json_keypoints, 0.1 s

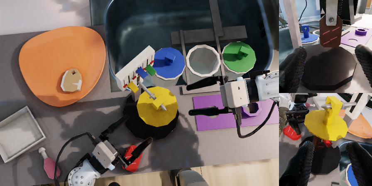R 279 -114 168, 19 92 -34, 97 -11 24, 45. L 262 26 77, 44 -90 4, -90 -44 0, 69. Camera 163 45 803, 25 -7 -97, -28 -96 0
{"right": {"points": [256.9, -224.7, 209.0, 247.8, -110.7, 160.0, 310.7, -117.6, 175.6]}, "left": {"points": [209.6, 134.1, 71.7, 222.6, 6.9, 76.7, 302.2, 45.9, 76.6]}}

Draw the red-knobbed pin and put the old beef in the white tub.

{"right": {"points": [251.1, -230.2, 193.5, 255.3, -118.8, 142.7, 300.5, -122.3, 162.9]}, "left": {"points": [209.5, 133.8, 71.9, 222.1, 6.5, 76.9, 302.5, 45.9, 76.8]}}
